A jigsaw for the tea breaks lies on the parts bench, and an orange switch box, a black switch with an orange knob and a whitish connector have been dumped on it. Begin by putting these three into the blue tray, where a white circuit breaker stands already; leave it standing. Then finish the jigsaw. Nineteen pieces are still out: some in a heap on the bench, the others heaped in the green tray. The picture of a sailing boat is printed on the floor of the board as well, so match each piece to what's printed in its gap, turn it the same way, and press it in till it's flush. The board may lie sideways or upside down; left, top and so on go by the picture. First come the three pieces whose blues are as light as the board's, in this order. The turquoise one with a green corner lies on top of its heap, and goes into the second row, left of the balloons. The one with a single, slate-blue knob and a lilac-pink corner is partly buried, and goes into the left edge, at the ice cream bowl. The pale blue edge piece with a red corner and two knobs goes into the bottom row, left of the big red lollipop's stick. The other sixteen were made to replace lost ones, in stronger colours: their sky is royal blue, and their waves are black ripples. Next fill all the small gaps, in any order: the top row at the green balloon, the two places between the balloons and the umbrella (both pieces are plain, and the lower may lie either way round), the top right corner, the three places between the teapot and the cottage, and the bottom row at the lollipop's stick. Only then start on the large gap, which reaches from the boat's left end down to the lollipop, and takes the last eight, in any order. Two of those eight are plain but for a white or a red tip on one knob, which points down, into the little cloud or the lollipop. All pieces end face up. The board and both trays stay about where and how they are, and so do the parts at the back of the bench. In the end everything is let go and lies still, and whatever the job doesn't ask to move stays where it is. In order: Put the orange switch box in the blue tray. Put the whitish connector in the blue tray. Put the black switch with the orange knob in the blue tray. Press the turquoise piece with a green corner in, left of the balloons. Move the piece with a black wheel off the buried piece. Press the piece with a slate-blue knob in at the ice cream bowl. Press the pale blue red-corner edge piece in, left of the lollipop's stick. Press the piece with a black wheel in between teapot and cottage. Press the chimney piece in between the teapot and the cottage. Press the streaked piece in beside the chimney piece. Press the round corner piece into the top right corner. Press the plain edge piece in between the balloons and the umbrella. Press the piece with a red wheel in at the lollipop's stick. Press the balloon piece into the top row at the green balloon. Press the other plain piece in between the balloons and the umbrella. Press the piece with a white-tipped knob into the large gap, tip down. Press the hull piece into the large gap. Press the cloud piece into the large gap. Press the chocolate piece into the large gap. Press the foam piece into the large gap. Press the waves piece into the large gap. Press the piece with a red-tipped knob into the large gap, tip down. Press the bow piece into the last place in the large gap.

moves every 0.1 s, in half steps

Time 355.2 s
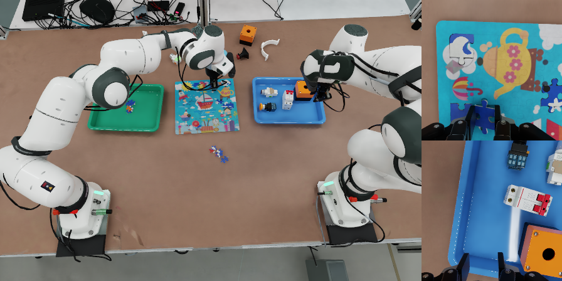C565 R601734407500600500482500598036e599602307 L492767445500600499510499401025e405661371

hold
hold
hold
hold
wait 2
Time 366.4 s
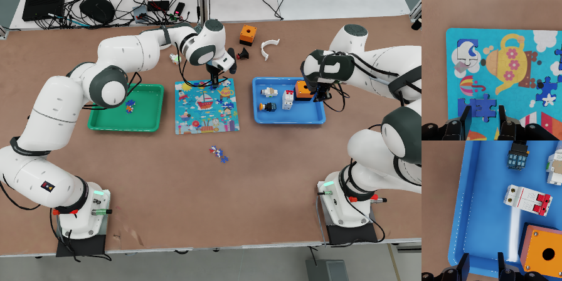C565 R601734407500600500482500598036e599602307 L493761446500600500510500400035e405658370

L496502498498478500500
L496502500500464500500
L496506500500436502515
L496506500500418502515
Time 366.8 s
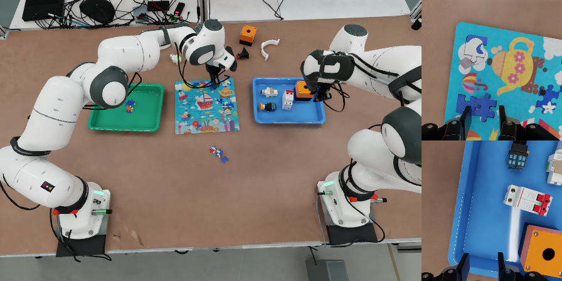C565 R601734407500600500482500598036e599602307 L492762446500600499529499404042e405659370

L498508500502396502514
L498508500502380502500
L498510500502370502500
L496510502502368500500
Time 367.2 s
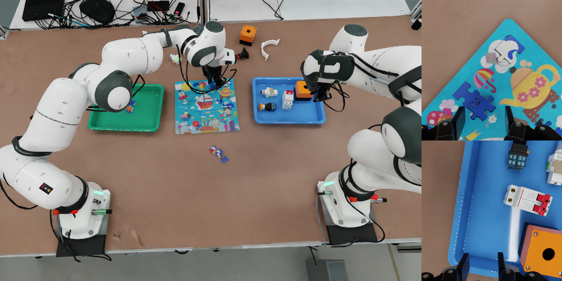C565 R601734407500600500482500598036e599602307 L492764445500600498578499438050e408659368

L496508504502376500500
L494508506502386500500
L492506506502406502500
L494504506502424502500
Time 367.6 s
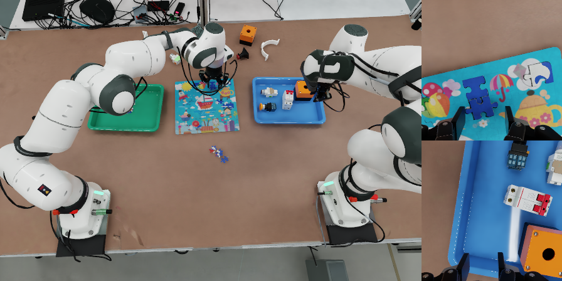C565 R601734407500600500482500598036e599602307 L492765445500600499599500488050e410660367

L496502506502448502500
L496502504502466500500
L496502504502480500500
L494502504502486500500
